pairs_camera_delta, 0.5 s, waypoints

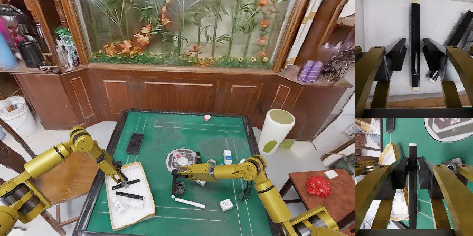R -4 267 987, -66 22 72, 69 56 46, 15. L -260 325 1049, 34 70 63, 36 52 -77, 27. Camera 975, 3 -74 -67

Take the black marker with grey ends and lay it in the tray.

R: rotation rx=+0.1 ry=+0.1 rz=+0.0 grip=-15 | L: position x=-2 y=-24 z=-22 rotation rx=-0.7 ry=-0.8 rz=-1.3 grip=+1
